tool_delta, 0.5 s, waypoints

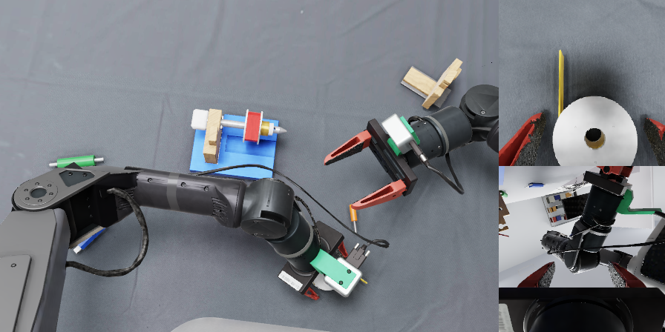R 134 753 149, -90 -5 -44, 44 -24 -87, 72. L 125 904 28, 45 83 -34, -61 0 -79, 72. Camera 921, 0 97 22, 100 0 0

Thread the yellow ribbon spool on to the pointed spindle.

R500500500500500500501 L499499500500500500445
